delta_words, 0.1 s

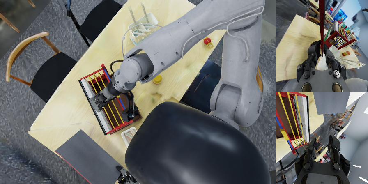R -150 813 89, -60 70 -39, -52 -71 -47, 40. L -90 1001 -179, -68 12 72, 56 -55 62, 5. Camera 1179, 0 99 16, 100 0 0

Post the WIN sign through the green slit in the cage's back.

R right 0 tipaway 0 close 1 L left 14 up 11 away 16 tipnear 6 cw 1 tipleft 7 close 5
